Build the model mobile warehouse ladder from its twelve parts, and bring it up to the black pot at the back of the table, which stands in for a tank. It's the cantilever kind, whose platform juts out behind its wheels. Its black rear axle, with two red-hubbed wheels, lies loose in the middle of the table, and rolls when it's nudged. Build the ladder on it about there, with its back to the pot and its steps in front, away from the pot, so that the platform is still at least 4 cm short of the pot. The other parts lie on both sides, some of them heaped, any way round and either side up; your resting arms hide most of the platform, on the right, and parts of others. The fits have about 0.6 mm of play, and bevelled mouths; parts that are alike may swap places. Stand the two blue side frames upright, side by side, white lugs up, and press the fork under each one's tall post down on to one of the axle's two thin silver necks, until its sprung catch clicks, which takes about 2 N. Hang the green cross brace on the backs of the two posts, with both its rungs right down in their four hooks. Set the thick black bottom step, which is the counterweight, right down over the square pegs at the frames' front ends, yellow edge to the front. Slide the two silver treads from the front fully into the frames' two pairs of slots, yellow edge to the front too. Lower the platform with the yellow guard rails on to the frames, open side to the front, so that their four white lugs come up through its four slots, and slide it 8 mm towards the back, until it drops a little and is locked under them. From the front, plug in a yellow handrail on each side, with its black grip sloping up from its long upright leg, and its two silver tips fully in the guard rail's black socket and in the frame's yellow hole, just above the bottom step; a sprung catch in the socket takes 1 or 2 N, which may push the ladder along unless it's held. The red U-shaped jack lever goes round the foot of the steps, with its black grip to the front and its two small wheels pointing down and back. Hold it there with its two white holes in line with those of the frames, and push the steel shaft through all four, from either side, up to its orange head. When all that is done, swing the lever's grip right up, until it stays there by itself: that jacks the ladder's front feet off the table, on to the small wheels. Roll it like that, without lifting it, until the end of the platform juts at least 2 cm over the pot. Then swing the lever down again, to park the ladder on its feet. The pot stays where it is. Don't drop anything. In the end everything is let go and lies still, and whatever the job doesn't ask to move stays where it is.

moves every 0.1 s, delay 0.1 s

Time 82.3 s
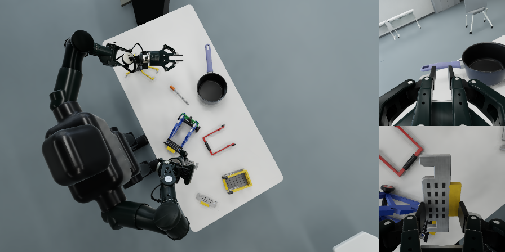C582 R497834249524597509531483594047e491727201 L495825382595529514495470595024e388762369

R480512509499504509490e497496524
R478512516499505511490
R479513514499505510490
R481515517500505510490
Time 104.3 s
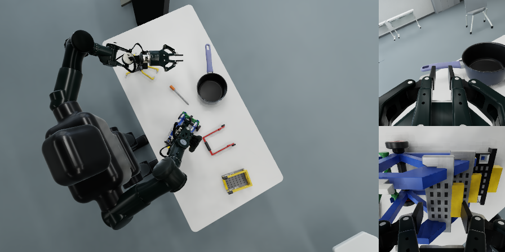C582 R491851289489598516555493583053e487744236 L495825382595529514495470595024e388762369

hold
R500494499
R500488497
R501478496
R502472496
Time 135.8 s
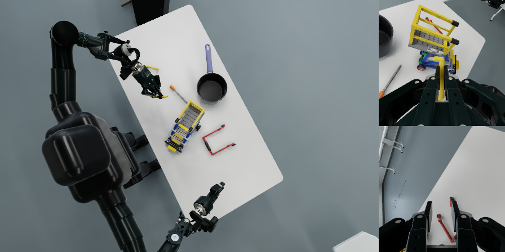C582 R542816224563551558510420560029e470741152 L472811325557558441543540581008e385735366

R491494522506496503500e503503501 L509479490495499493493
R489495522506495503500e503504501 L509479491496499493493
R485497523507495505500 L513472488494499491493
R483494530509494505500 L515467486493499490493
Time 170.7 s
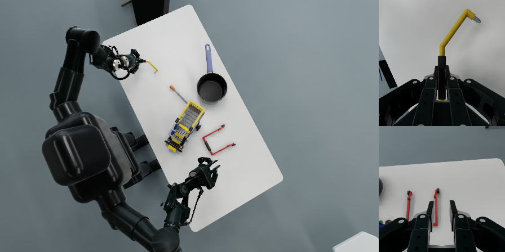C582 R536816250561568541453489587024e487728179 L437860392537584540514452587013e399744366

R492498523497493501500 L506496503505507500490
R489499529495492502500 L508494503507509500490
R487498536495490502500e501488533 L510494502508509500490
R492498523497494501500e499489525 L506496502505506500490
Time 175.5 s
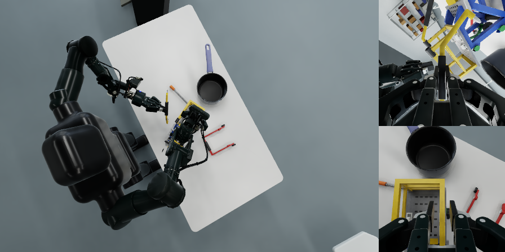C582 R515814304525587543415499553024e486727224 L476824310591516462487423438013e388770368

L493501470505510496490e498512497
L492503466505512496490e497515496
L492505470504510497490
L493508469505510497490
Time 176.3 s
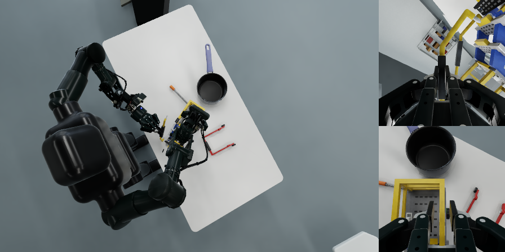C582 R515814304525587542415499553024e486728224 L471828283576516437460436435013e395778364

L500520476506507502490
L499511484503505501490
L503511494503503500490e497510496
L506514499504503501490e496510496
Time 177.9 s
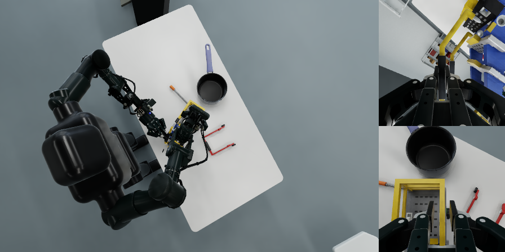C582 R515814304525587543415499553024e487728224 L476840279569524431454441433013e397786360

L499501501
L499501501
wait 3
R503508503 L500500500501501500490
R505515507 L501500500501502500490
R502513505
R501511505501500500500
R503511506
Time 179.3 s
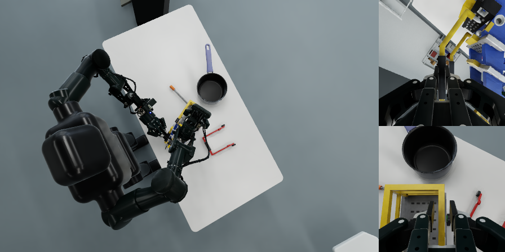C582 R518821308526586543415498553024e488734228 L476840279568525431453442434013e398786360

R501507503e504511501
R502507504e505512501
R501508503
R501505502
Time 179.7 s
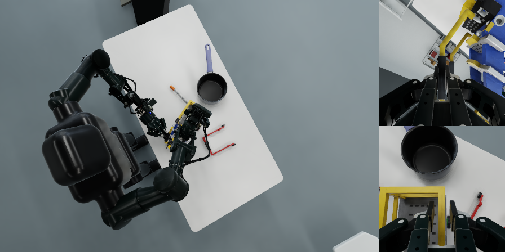C582 R519824309526586543415498553024e489737228 L476840279567525431453442434013e398786360

R499502502500499500476
R499500501500499500476
R499501500500500500488
R499501500500500500491
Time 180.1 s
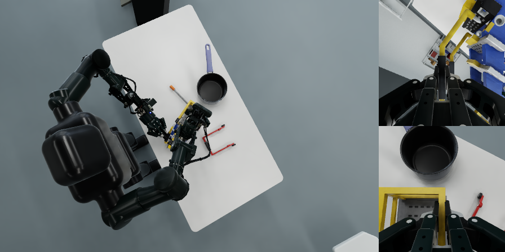C582 R519824310526586543415499553010e489738229 L476840279567525430453442434013e398786360

R499501500500500500491
R499500500500500500491
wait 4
L502500503
L504500506500501500490
L506500509
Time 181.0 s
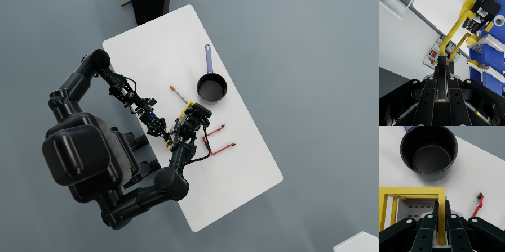C582 R519824310526586544415499553010e489738229 L476841280567525430453441434013e398786360

L506500509
L504500506
L504500506
L504500507
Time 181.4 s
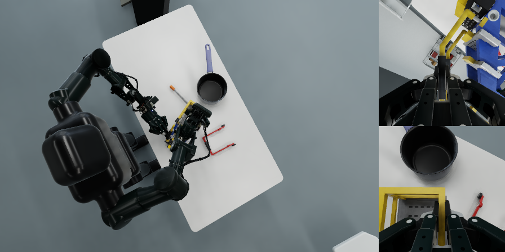C582 R519824310526586544415499553010e489738229 L478841282566525430452441434013e398785360

L504500507
L505499507
L505499508
L505499508
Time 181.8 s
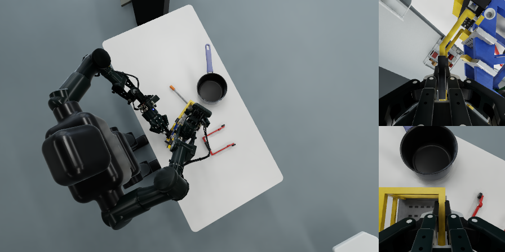C582 R519824309526586543415499553010e489738229 L479841284566525429452441435013e399785360

L503499506
L501499502
L501499502
L501499502
L501499502
L501499502
L501499502
L501500501
L501500501
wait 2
R500500500500500500514 L501500501500500500514
R500500500500500500510 L501500500500500500511
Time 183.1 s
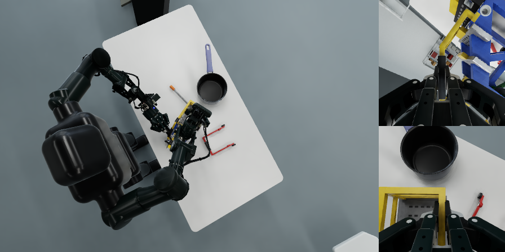C582 R519824310526586543415499553011e489738229 L480841285567525430452442434013e399784360

R500500500500500500507 L500500500500500500508
L497502498
L498502498
L498502498
R499492497 L492496503
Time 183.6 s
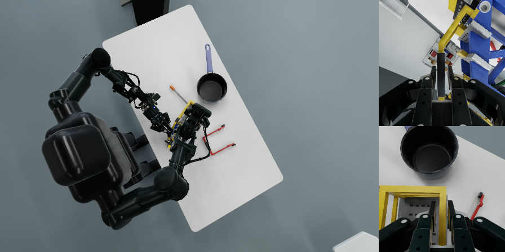C582 R519825309526586543415499553019e489738228 L481840286567525430452442434022e398784361

R496484493 L487489508
R496476489 L484485516
R496474486500501500500 L483482519
R505486479500505500500 L487488520498496504505
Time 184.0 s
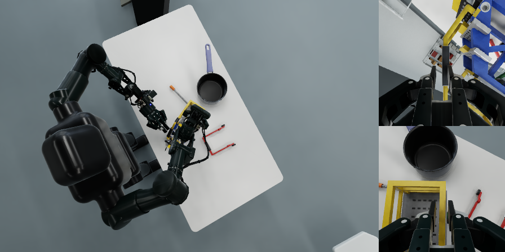C582 R517819306525587543415498553019e489734225 L475836289567525430452441434022e394780364

R513499473500508500500 L493495520497493507505
R517512470499509501500 L497501517496491507500
R518519473498509501500 L500503514496491507500
R517522474498509501500 L501505512495491508500
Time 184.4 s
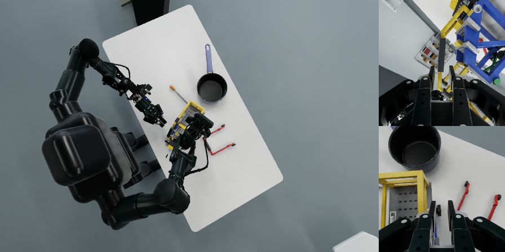C582 R521818297529587540420498560019e490731219 L473834296570527434462436433027e388776366

R516523475499509501500 L501504512495491507500
R516525475499509502500 L501505512495491507500
R515526476498508502500 L501505513495491507500
R515526477499508501500 L501505512496491508500
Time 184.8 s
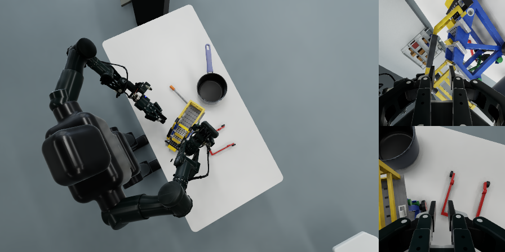C582 R528829286532588534429498571019e493736216 L473836301576531443480427435027e385775367

R515527478499508501500 L501506512496491508500
R515529477498508501500e504513501 L502505512495491507500
R515529479499508501500e504514502 L501505512495491507500
R513529481499506501500 L501505512495491507500
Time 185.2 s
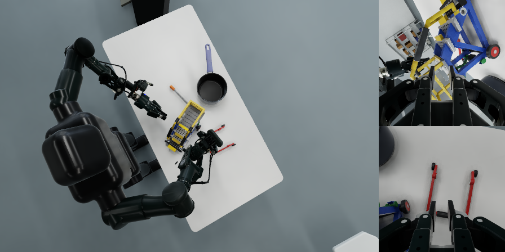C582 R534840278535589529438498578019e495741215 L474838306579536451498421438027e383775367

R512530481499507501500 L501505512495491508500
R512531481498507501500 L501505512495491508500
R511532481498506501500 L502505512495490508500
R510529483499505501500 L501505512496491507500
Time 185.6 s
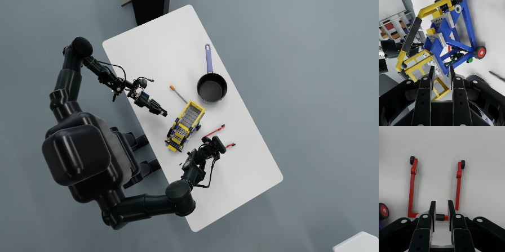C582 R539851270536590524446499584019e497749215 L474841311581542459515418445027e381775367

R510529484499505501500 L502506514495490508500
R511530484499506501500 L502507517494487510500
R505519490499504500500 L502507518493486511500
R500507496 L502507517493487511500
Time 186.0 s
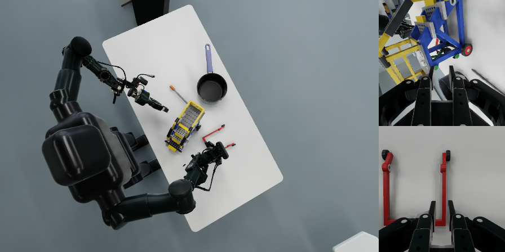C582 R543862264537591521452500588019e498757216 L475844317580551468535417456027e381774367

L502507518493487510500
L503506517493487510500
L503507518493486511500
L504506517493487511500
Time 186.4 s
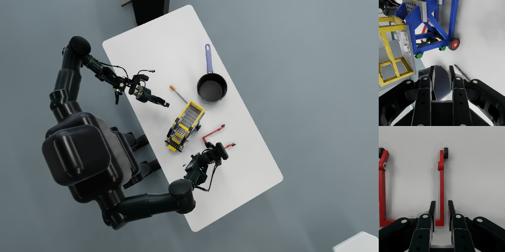C582 R543863264537591520452500588019e498758216 L475848325576561478556421474027e381774367

L504506516493487510500
L504505517494487510500
L504506516494487510500
L505506517493487510500
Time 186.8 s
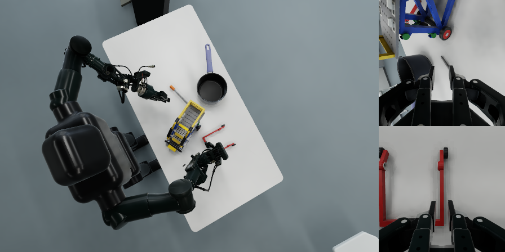C582 R543863264537591520452500588019e498758216 L475851331569570485570429492027e382774367

L504506517493487510500
L505505517494487510500
L505506516493487510500
L505506516493486510500
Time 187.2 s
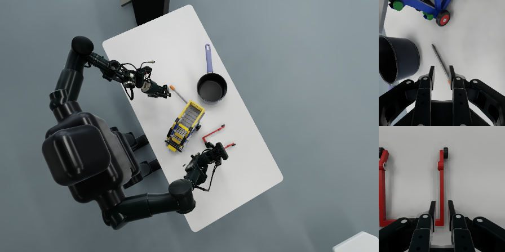C582 R543863264537591520452500588019e498758216 L476855339558581491581443516027e386774367

L505506517493486511500
L505506516493487510500
L506506517493487510500
L504506516493487511500e522492497
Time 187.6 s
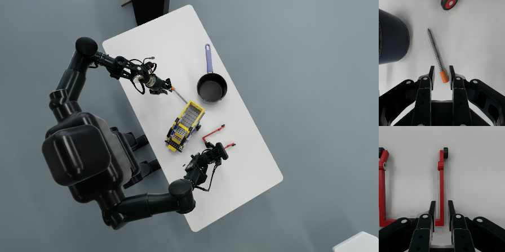C582 R543863264537591520452500588019e498758216 L476859347546589492584460538027e392775366

L505505516493487510500e525489497
L505505516495488509500
L505503511497492506500
L503503506497494505500
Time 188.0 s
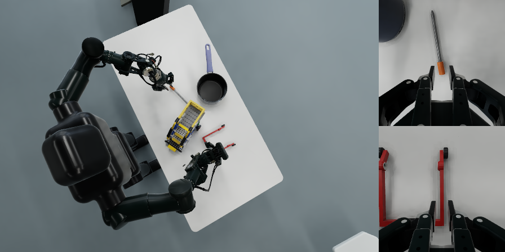C582 R543863264537591520452500588019e498758216 L477861353534594491580476555027e399772365

L502503507497494505500e516491496
L502503507497494505500e517489496
L504501509499496504500
L503502506498496504500
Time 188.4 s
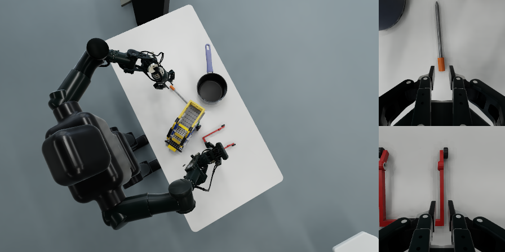C582 R543863264537591520452500588019e498758216 L477863356528595490576484563027e405770363

L502503504497495504500
L502503504497495504500e514493494
L502501502498497502500e511492496
L503498503
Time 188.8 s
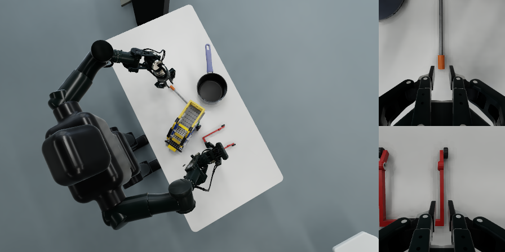C582 R543863264537591520452500588019e498758216 L477864358523596487572492569027e409769362

L502499500
hold
hold
L502511498
L503519497
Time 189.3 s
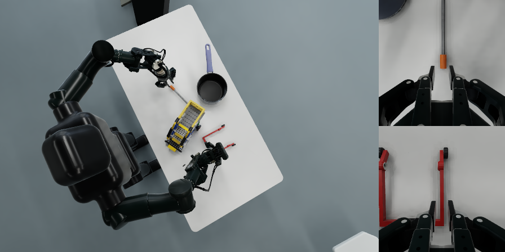C582 R543863264537591520452500588019e498758216 L478864358523596488572491569027e410768361

L500517496
L500515498
L500515499e510501493
L499514498e511499493
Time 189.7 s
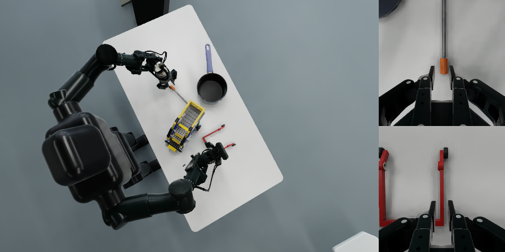C582 R543863264537591520452500588019e498758216 L479870358524596488572491569027e412772359

L501506501
L502505500
L501507499
L500509499
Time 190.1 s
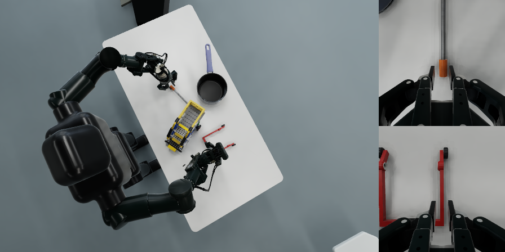C582 R543863264537591520452500588019e498758216 L479874358524596488572491569027e415773357

L500506499
L499506499
L499508499e507499495
L499507499e507498495
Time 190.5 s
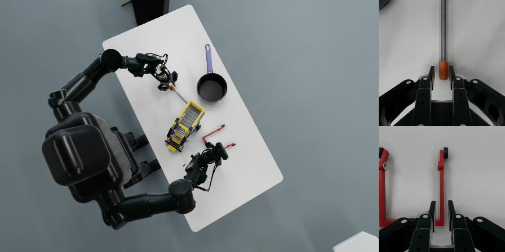C582 R543863264537591520452500588019e498758216 L480876357524596488572491569027e416774356

L501502501501501500473
L501500500500501500473
L500500500500500500485
L500500499500500500486
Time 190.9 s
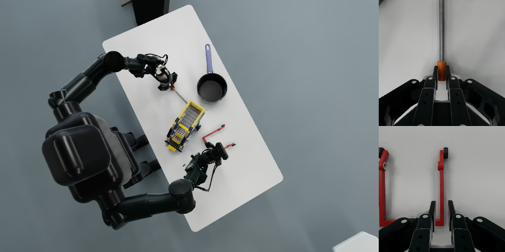C582 R543863264537591520452500588019e498758216 L479878357523596487572491569015e418774355

L500500499500500500486
L500500500500500500486
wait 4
R502511501
R504519502500499501500
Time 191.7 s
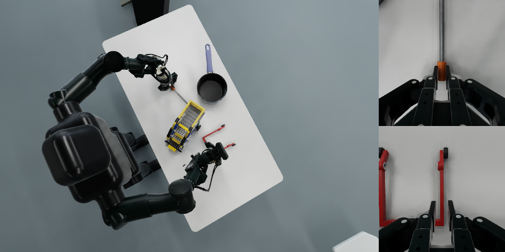C582 R544864264537591520453500588019e498759216 L480878357523596488572491569015e418774355

R501517500
R502515500
R502514501
R500515500
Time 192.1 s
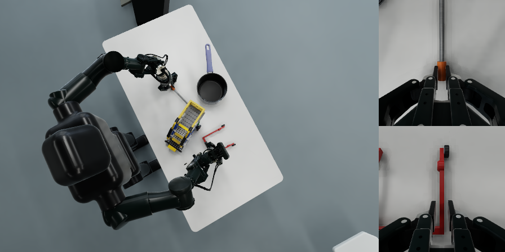C582 R545870265537591521452500588019e497764218 L480878357523596488572491569015e418774355

R500509500
R500508500
R501508500
R500509500
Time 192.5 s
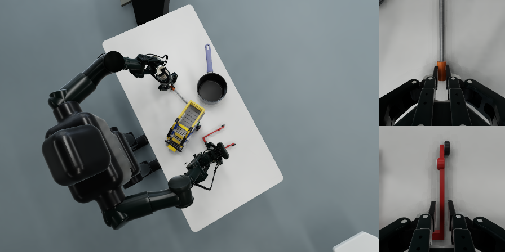C582 R546873265537591520452500588019e496768219 L480878357523596488572491569015e418774355

R500506500
R500506500
R500507500
R500507500
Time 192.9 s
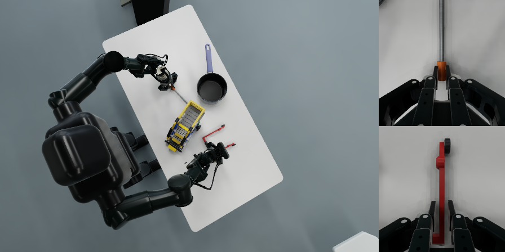C582 R546875265537591520452500588019e496770220 L480878357523596488572491569015e418774355

R499504500500500500481
R499501500500500500481
R499501499500500500492
R499501499500500500493
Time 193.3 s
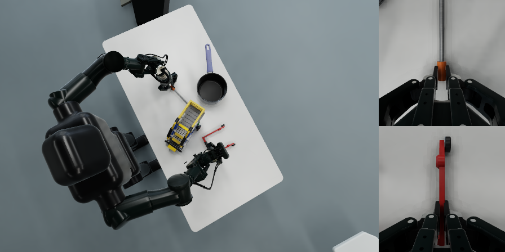C582 R546877265537591521452500588007e495771220 L480878357523596488572491569015e418774355

R500501499500500500493
R500501499500500500493
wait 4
R499490499 L499490500
R498479498 L498480501
R497468498 L498470502
